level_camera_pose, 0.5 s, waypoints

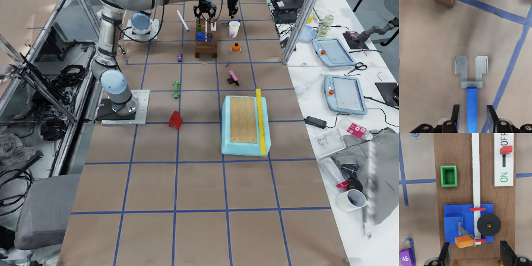R 26 797 1270, 0 100 0, 100 0 -1, 60. L 235 932 1561, -1 100 0, -35 0 94, 34. Camera 997, -1 87 49, 100 1 0
R506699567500600500600500499060 L559733640499600500465500594034

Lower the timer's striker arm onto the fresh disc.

R515705567500600500600500498060 L559733640499600500464500593035
